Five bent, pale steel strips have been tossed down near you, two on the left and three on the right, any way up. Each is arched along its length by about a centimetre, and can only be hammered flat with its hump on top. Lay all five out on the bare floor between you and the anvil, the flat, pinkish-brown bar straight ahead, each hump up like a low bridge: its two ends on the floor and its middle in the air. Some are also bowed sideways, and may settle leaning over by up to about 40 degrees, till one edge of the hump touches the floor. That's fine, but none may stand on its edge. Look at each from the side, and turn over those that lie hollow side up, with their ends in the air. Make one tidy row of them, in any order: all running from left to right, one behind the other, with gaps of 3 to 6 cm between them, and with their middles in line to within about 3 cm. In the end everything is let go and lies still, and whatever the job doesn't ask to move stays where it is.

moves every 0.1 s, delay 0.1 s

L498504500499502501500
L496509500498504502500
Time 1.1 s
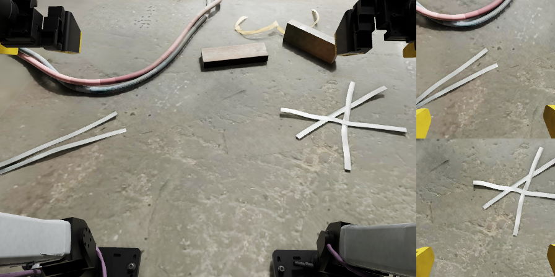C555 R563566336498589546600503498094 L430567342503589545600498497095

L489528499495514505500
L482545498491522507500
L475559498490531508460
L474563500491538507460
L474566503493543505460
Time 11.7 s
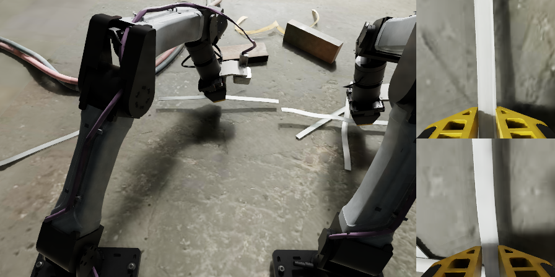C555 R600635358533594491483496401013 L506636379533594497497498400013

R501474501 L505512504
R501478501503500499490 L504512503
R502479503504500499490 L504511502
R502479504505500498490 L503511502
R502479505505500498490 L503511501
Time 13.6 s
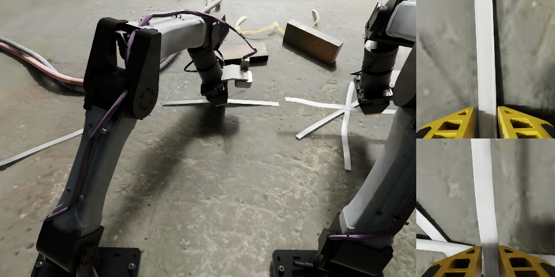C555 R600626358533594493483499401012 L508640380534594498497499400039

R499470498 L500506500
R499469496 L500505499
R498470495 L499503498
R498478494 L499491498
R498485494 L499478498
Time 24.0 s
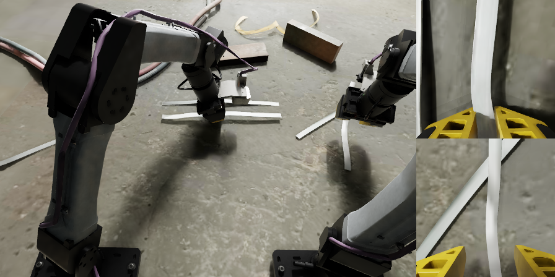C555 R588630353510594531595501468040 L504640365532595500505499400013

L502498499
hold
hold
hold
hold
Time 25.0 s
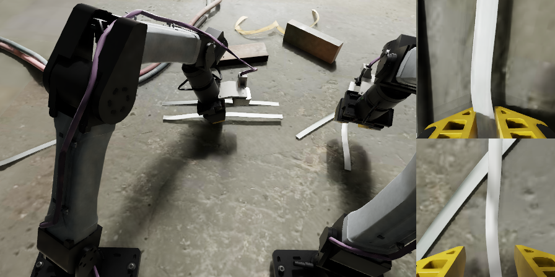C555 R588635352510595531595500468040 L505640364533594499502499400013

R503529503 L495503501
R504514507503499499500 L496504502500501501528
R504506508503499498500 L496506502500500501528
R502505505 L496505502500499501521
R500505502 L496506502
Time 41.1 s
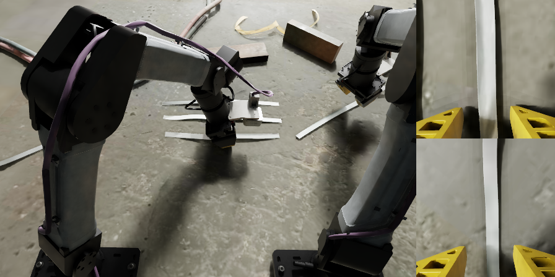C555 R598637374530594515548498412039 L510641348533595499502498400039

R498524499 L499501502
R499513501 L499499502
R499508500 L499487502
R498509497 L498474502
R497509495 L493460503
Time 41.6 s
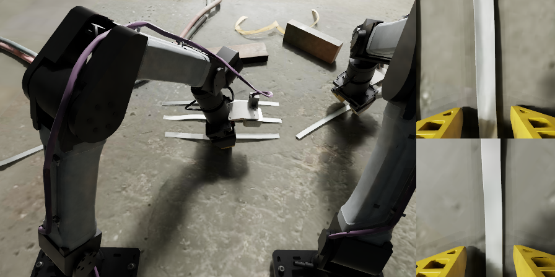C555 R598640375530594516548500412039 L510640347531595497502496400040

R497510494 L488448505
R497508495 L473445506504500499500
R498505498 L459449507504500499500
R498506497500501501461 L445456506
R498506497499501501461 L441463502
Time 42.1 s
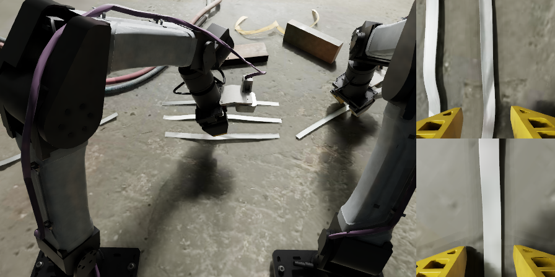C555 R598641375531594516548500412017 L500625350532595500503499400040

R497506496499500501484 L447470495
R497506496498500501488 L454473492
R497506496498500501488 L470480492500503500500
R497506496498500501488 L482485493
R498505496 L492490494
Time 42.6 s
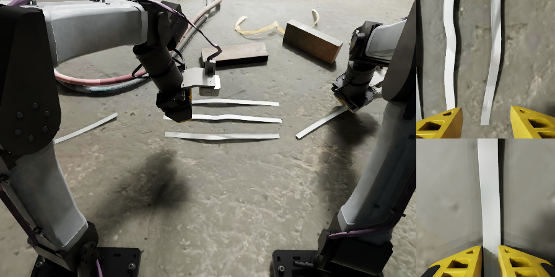C555 R598641375531594516548500412013 L484618351532595499503498400040

R498504495 L496491495
R498492496 L498491496
R497481496 L498491497
R497467496 L498491497
R498454496 L498492498
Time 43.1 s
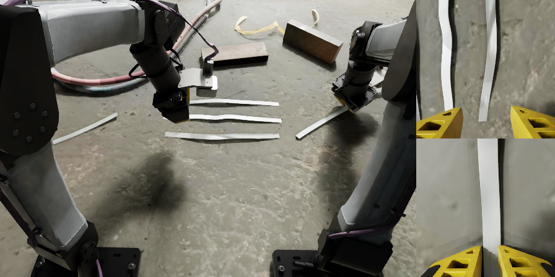C555 R598641373529595514548498412013 L483617350532595499502498400040

R500452501 L498495498
R501454503504500499490 L498498499
R501461503504500499490
R501467503504500499490
R501470505505500499490
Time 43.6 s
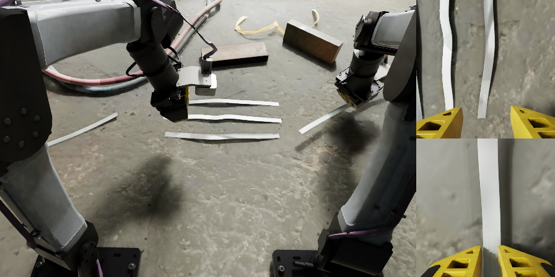C555 R597635372528595510548495412013 L483615349532595499502499400040

R501472506505500499490
R502472506506500498490
R502474507506500498490
R502481505504500498490
R501491503
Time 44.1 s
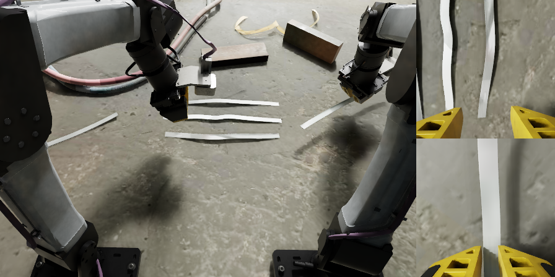C555 R598628374529594515548499412013 L483615349532595500502499400040

hold
R500506497
R500505498
R500505499
R500505499
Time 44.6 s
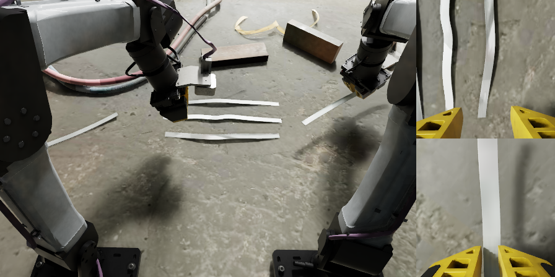C555 R598627374530594515548499412013 L483615349532595500502499400040

R501505498
R501505498
R501505499
R500505499
R500504499
R500504499
R501504499
R500504499
R500504499
R500503499
R500502499
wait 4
R495498501503500502490 L501500501500498499500
R491495501506500503490 L501499501500495497500
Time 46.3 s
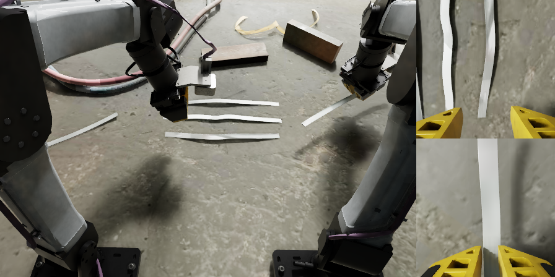C555 R598628373529594514547499412013 L483615349532595499502499400040

R470483501517499510490 L502496501500483491524
R451466504529499517490 L503491503501471484524
R430444509541496525490 L506484506500461476513
R418429520550493530490 L510478512500456470500
R412428525551489535490 L513477516498455465500
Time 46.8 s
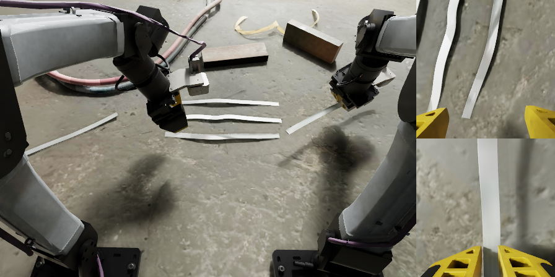C555 R580624367511593536545527415013 L481615346545589509533493406064

R409432523549485538490 L514477517496456462500
R407440521544480541490 L515475518493460460500
R405443518542476542490 L515471519492463458500
R404444516539471541490 L515468520491468457500
R404442512539467540490 L513467518490472456500
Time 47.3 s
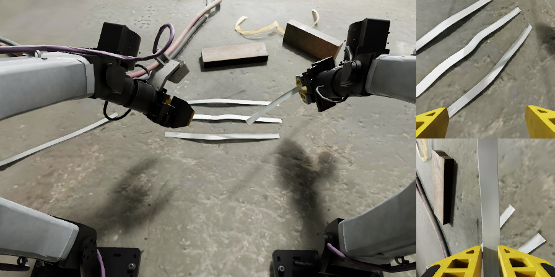C555 R547615369465565568531576443013 L483612347568567529566460437064

R404439509537462538490 L513466518489477456500
R405440506535458536490 L512465517488481456500
R408444501531455532490 L511462516488485457500
R412445494530454528490 L510461515487489458500
R431445492527461521490 L509463513486494460500
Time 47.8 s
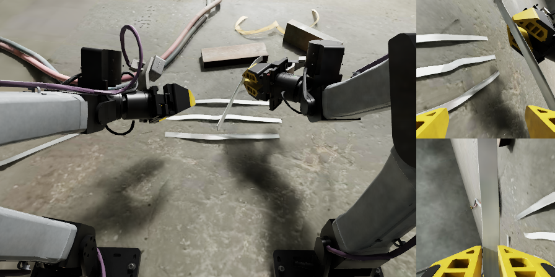C555 R512609371419524553510596473013 L486607349584537540550419469064

R449444493526468516490 L508466511485497462500
R472450492522479510490 L507468508484501465500
R486461493517486506490 L506467506484504467500
R494473493513491504490 L506468506488505473500
R496478495511493502490 L505472504490506478500
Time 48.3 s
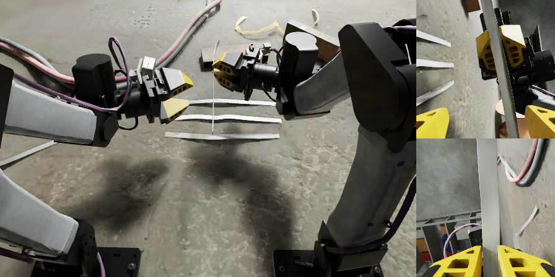C555 R500600370407505535501599488013 L487601352593511536513401496064

R496480497510495502490 L511476504495505485500
R496482497509495501490 L516482506499503490500
R498484498508496501490 L527485511502501494500
R499488499506498501490 L536486516504500496500
R499493499504499500490 L534487519505498498500
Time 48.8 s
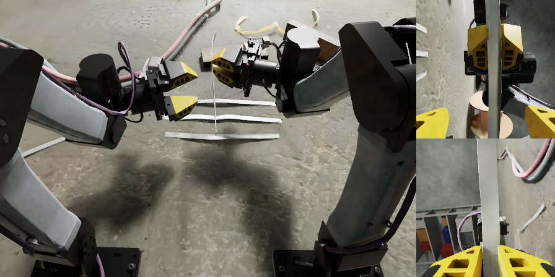C555 R499596369405502531500600495013 L495597352596503528502400504064

R499496499 L527490521505496498500
R500498500 L515493518504495498500
R501498501 L509496515503495499500
R501498501 L505495512503496499460
R501498501 L505493511504497499460
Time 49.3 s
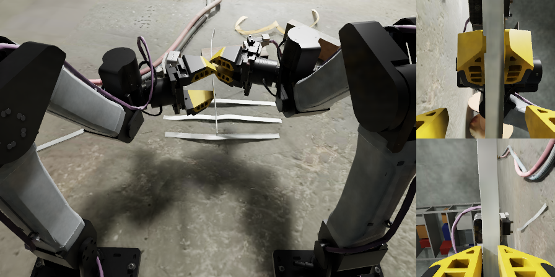C555 R499595369405501531500600496013 L501596355596502529501400503045

L505493510504497499460
L505495509503497499475
R500498499 L504498507502497499487
R500498499 L504499507502497499488
R500498500 L503499507502497499488
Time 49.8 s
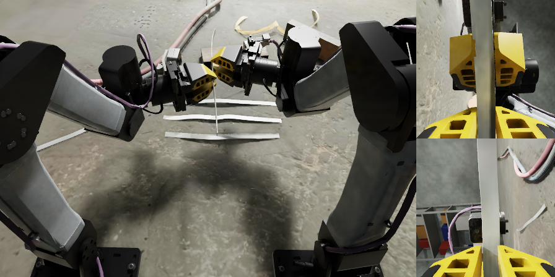C555 R499596370405502531500600497013 L501595355596501530501400501013

R499498499 L502498507
R498498499 L501498506
R497498498 L500498505
R497498498 L500498505
R497499498 L499499504
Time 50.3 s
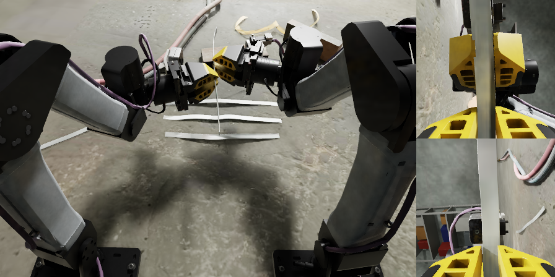C555 R500595370405502533501600497013 L502595356595500530500400499013

R497499498 L499500504
R497500498 L499500504
R497500498 L499500504
R498500498499499501528 L499500504
R499500497499499501528 L499500504
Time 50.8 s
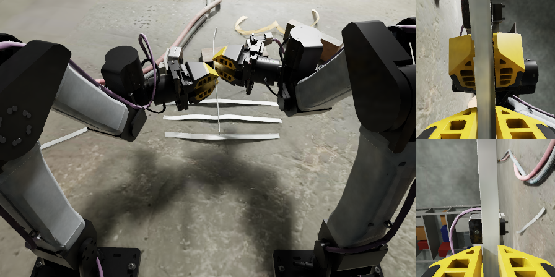C555 R500595370406501533500600497018 L502595357595500531500400499013

R499500497500498501521 L500500502
R504503499 L500497497
R515506499 L501495495501504500490
R523506497499502499500 L500496494501504500490
R539507492501508496500 L500497492505502505490
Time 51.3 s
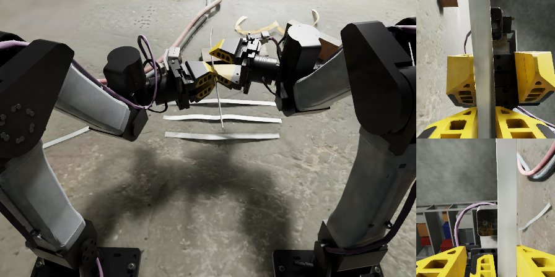C555 R499593368405500530499600497039 L502596358594501534500400500013

R553508490502515492500 L499498490508501509490
R564510489505525484500 L498499486514499518490
R567515491505532476500 L498500483520499524490
R568525492501535468500 L498504480523501531490
R571534494497537461500 L498511480524503536490
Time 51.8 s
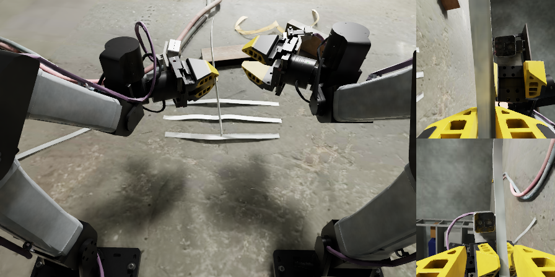C555 R520585363418508556516598510039 L502592354593511535518403483013

R574544493490535455500 L496520481523507540490
R576552490483532451500 L495526481524510542490
R578551487477527447500 L494537479523515544490
R579546484474522445500 L493545477523520545490
R580543479468515443500 L492548476523526545490
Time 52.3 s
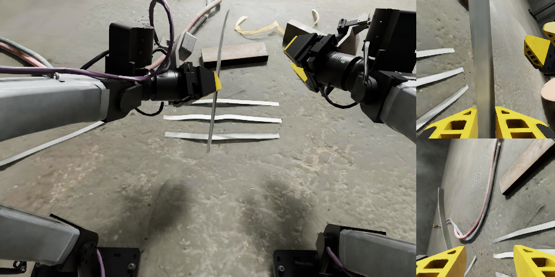C555 R545587362461544581566574491039 L503599348584544532554431453013

R581542474463510443500 L491548476523530544490
R576541471459505447500 L490549476521536543490
R571543469456501452500 L490551475519540543490
R554542469462499465500 L489549475517545542490
R540536472469499476500 L488547474515549540490
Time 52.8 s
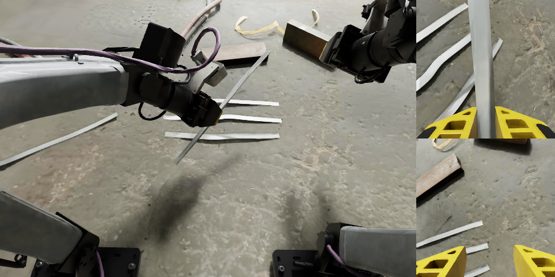C555 R568591359505578563594518470039 L502614341563575517550477417013

R525529477478499486500 L487545475512550536490
R517523484484500492500 L486544476508549533490
R513519489488500496500 L487543479504538525490
R511518492490501498500 L488541483502527517490
R510518493491501499500 L489537487500516510490
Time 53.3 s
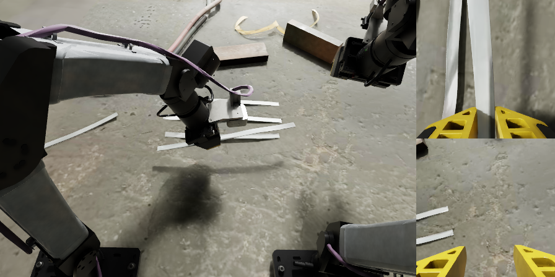C555 R572594354513583554595504471039 L500630336537593502505500400013

R510517494491502499500 L491535490499509506490
R508515495492501499500 L493529491498505503490
R504509496495501499500 L495522492497504502490
R502503498 L497513493498503501490
L497509493498502501490
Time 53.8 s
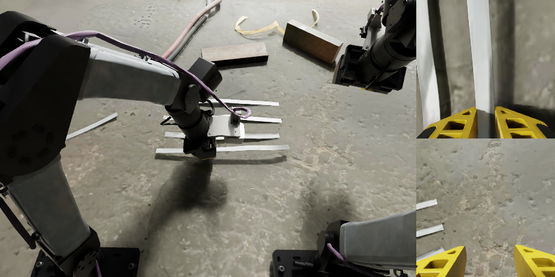C555 R574598352515587546595500469039 L499637336534594501498501400013

L496508491497501501490
L495508490496501502490
L494509489495501502490
L494509488495501502490
L495508489496501502490
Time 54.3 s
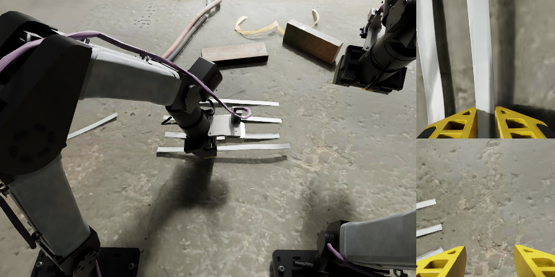C555 R575598352515587546595500469039 L499638336534594501498502400013

L496506491496501501490
L498503494
L500501496
L500500497
L500500498
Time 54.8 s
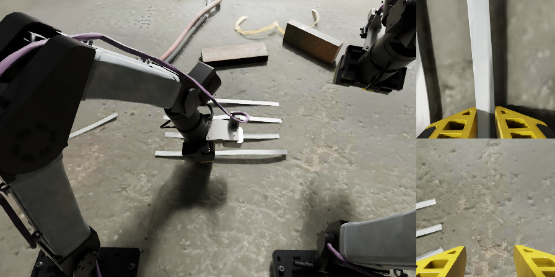C555 R575598352515587546595500469039 L498639334533594499497500400013

hold
hold
hold
hold
hold
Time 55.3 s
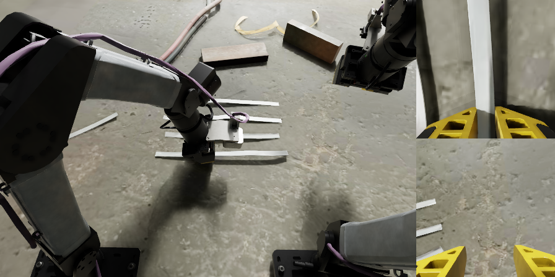C555 R575598352515587546595500469039 L498639333533594498497499400013

L500501500
L500502500
L500504501501501501528
L501506502501501501528
L501504503501501501521
L501503504
L501502504
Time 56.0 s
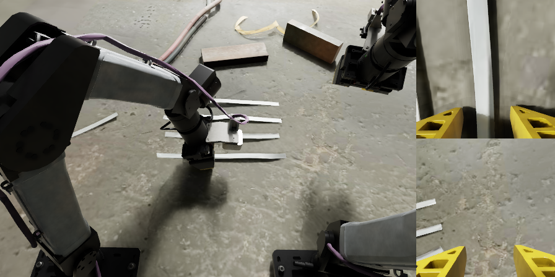C555 R575598352515587546595500469039 L498641333533594497496498400039

L501502504
L501500504
L501499504
L501488504
L501478504
L497467505501496501500
L493459505501492501500
L477462504499478503500
L462468506497464506500
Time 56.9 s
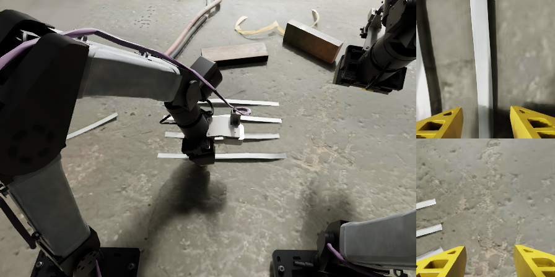C555 R575598352515587546595500469039 L497633333532595496500496400039

L445480507494449509500
L433491505491439511500
L428497502490434512500
L428497503491431511500
L429495504494430511500
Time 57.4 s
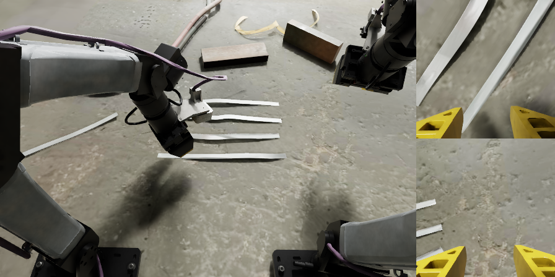C555 R575598353515587547595500469039 L475630335521598503565488425039

L430494505495429511500
L429494504496429511500
L429495503497429511500
L428495501497430511500
L428494500498430512500
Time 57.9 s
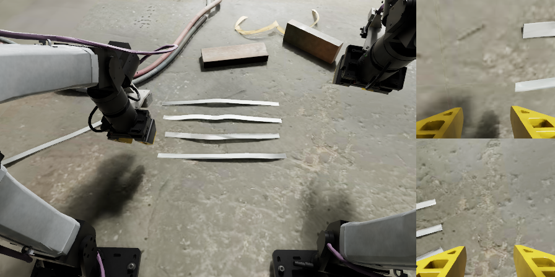C555 R575598353515587547595500469039 L450630338507600507600493502039

L428494501499430513500
L428493502500430513500
L428493504501431514500
L428494504501431515500
L428494503501431516500
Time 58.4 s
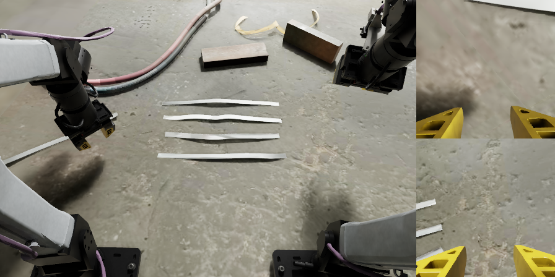C555 R575598353515587547595500469039 L424630340492600502563503577039

L428494501501431517500
L427493499502432518500
L427492498502432519500
L434492496501439519500
L442492495500445518500
